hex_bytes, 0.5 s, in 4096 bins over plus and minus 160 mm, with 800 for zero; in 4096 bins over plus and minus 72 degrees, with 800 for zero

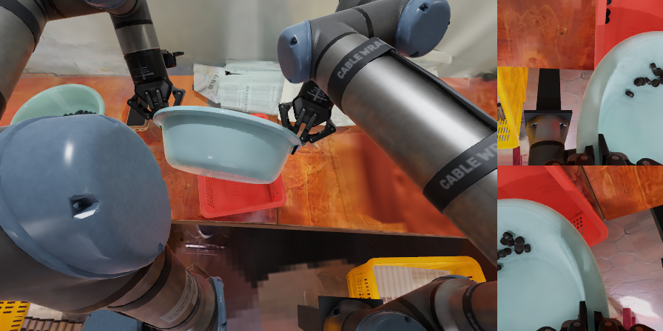R 82 494 295, -36 77 -53, 88 9 -47, 8. L -210 491 350, 15 77 -62, 99 -10 11, 8. Camera 761, -3 89 45, 100 3 0

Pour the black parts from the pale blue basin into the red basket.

8E07966F279558B8AAFFF8E28696F986E57F753FFF
